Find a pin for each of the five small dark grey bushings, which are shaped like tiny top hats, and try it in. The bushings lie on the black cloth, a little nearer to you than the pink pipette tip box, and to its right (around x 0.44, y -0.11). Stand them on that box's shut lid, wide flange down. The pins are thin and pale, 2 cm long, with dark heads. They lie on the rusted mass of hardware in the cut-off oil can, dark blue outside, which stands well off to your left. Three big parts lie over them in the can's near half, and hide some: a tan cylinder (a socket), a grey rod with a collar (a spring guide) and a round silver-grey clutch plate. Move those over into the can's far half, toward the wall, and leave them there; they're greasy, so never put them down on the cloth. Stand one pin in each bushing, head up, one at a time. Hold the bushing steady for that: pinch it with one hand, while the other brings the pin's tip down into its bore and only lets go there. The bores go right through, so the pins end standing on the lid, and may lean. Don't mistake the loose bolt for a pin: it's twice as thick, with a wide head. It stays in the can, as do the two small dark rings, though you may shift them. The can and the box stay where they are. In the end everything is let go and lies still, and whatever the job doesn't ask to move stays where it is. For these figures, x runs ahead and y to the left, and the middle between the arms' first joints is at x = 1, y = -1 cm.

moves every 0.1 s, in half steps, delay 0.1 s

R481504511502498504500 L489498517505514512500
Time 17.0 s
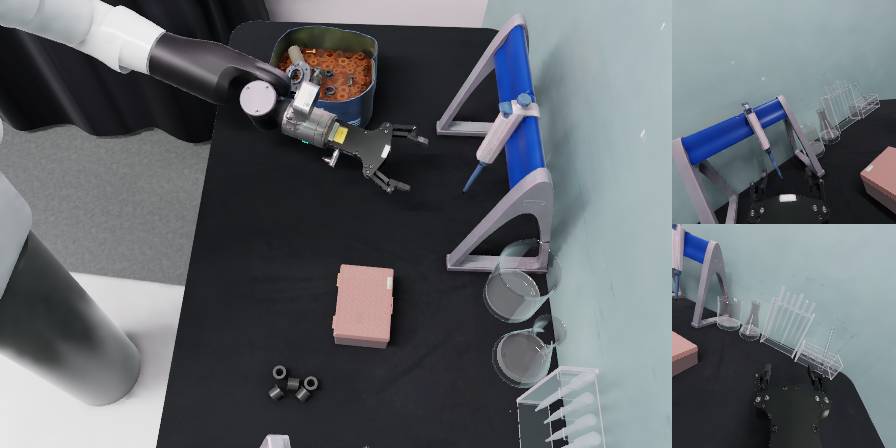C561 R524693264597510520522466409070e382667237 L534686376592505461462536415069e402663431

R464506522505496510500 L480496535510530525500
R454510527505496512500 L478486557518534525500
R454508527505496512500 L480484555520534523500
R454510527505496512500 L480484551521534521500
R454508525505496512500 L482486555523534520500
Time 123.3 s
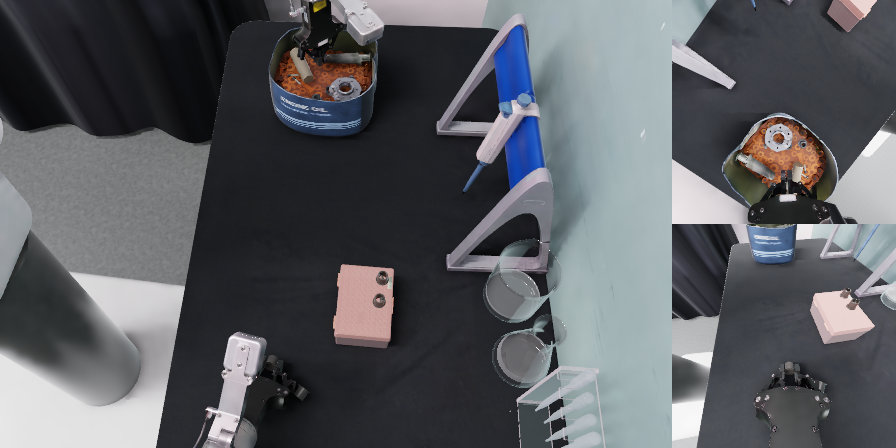C561 R480717308520561577597500475019e415627221 L495693438504600494419499441003e419605455

R498506502500500500509
R498504502500500500506
R498504502
R498504502
R498504502
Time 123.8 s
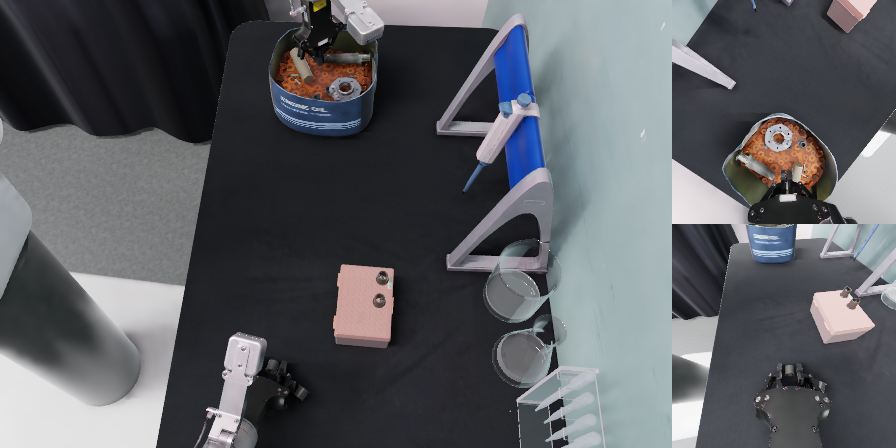C561 R480717308520561577597500475028e415627221 L495693438504600494419499441003e419605455

hold
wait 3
R498468494494500502500
R497434488488500503500
R506432494472500504500
R508452505459500509500
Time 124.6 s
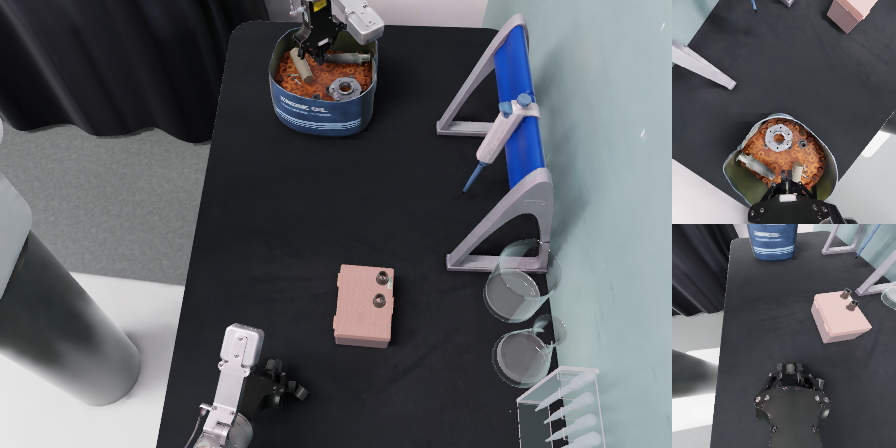C561 R478712307518568571597501474028e415622220 L495693437504600494419499441003e419605455

R507462517453498511500
R507468521451498511500
R506472522449496511500
R507476521449496511500
R507486519449496511500e574474591
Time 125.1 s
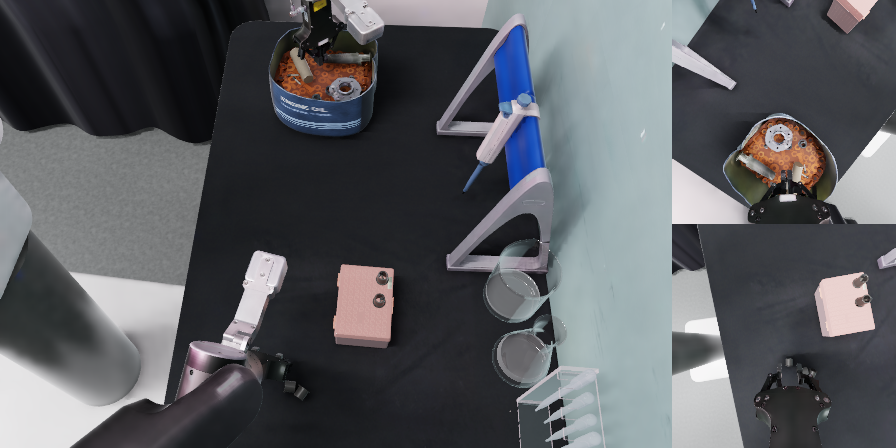C561 R479706308509594534597501474028e428612230 L495693437504600494419499441003e419605455

R505494518449498513500e571474609
R505504520449498513500
R507512519447498512500
R507522517447498512495
R509524517447498510495
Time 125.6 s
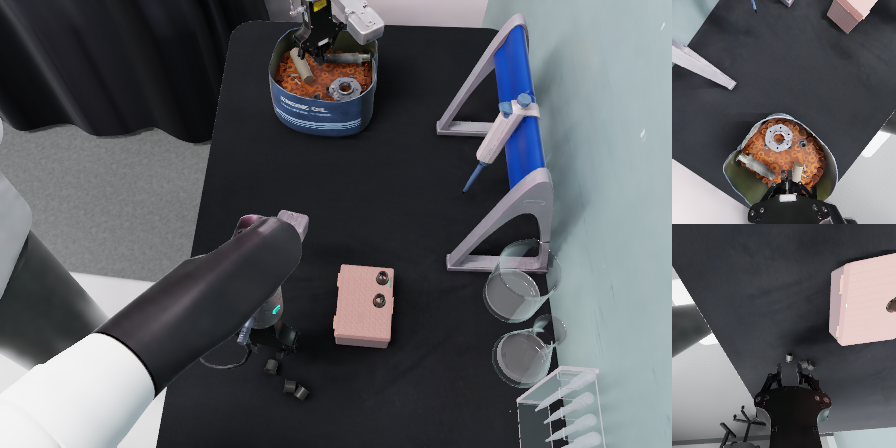C561 R479708311496599489597501475027e443606259 L495693437504600494419499441003e419605455

R507514509468500504500e508488621
R508500505488500499500
R508496495
R502496500
hold
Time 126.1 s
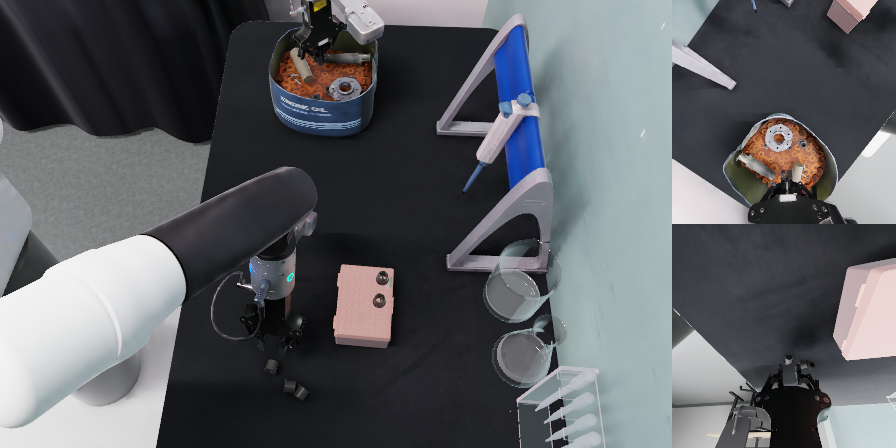C561 R480710312493595470597499475024e446604280 L495693437504600494419499441003e419605455

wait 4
R499520490500502500500
R497540480500506500500
R496546478
R495540484
R499530490
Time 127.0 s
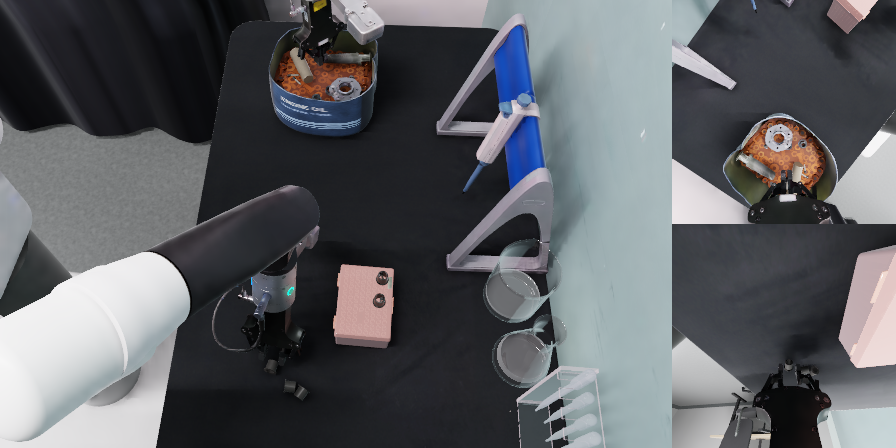C561 R480716310492595471596500472024e446608278 L495693437504600494419499441003e419605455

R499524490
R501516492
R501512492
R502508494
R502508494
